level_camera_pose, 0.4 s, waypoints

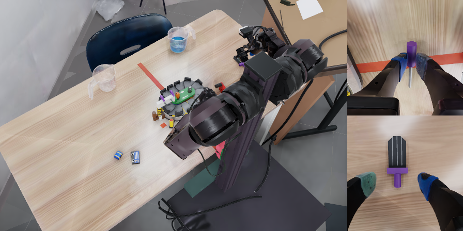R 310 1052 968, -19 91 37, 87 -2 49, 54. L 135 1082 628, 8 100 4, 48 0 -88, 11. Camera 1105, 0 85 53, 100 0 0
R578763492481591537587498549054 L534770407508600504548500412011

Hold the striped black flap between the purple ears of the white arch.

R578763492481591537587499549053 L533773407507600504548500412000
